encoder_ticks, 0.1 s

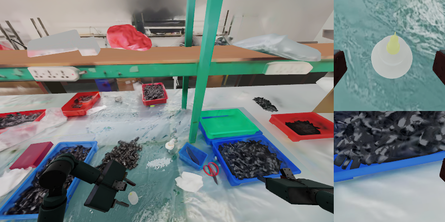R joints 109 -73 62 146 -2 -110 -147, 416 -425 137, 65 -1 -76, -2 -100 0, 86. L joints -100 -100 122 -139 -30 123 45, 373 168 74, -8 -61 -79, -99 12 0, 66. Base. Camera 207 -1 645, 79 2 -61, 1 -100 -1
3291,1223,2753,3710,2020,796,370,86,906,907,3432,467,1702,3448,2561,66,0,0,2048

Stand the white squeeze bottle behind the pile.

3291,1223,2753,3710,2020,796,370,86,923,908,3451,480,1727,3423,2573,66,0,0,2048
